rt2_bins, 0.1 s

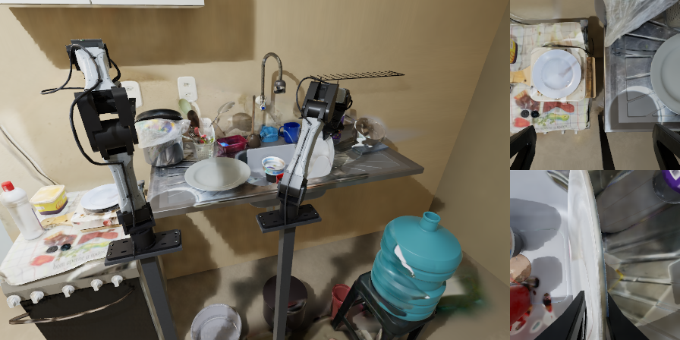R 385 -576 112, 44 -4 -90, -6 -100 2, 15. L 273 276 318, 46 0 -89, -1 -100 -1, 98. Camera -638 75 608, 83 -24 -50, -28 -96 0

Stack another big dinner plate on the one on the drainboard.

0 128 128 128 127 128 127 219 128 128 128 128 128 128 0
